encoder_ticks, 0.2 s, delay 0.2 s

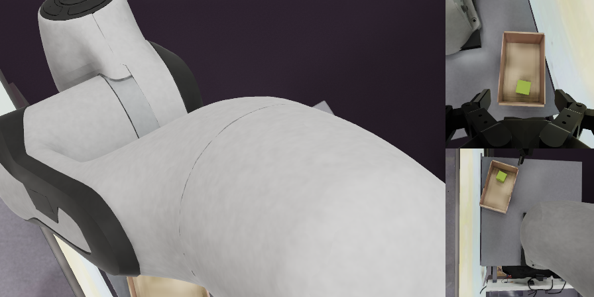R joints -4 -22 33 -163 31 119 149, 209 166 142, -41 10 -90, 18 98 2, 85. Camera 27 163 960, 26 -14 -96, -47 -88 0
2004,1798,2421,197,2403,3399,3741,85

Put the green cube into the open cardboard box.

done
